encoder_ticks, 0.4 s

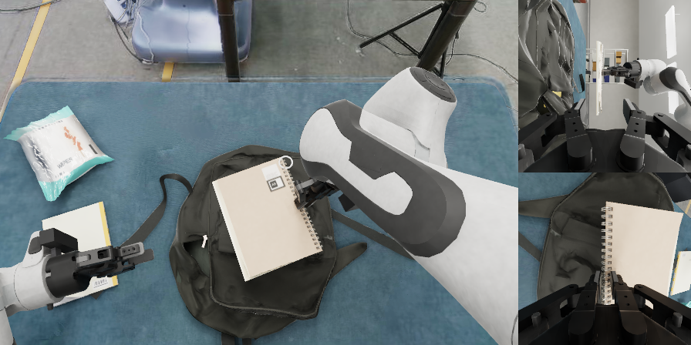R joints -7 5 16 -132 29 126 102, 469 -99 177, -17 39 -90, -35 83 43, 13. L joints -78 -37 120 -153 -54 113 22, 362 211 173, 30 -95 0, 0 0 100, 50. Camera 242 -20 847, 39 2 -92, 2 -100 -1
1968,2101,2228,545,2379,3486,3204,13,1157,1629,3410,309,1438,3330,2298,50

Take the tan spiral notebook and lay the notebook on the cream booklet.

2027,2035,2279,482,2434,3550,3331,0,1157,1629,3410,309,1438,3330,2298,50
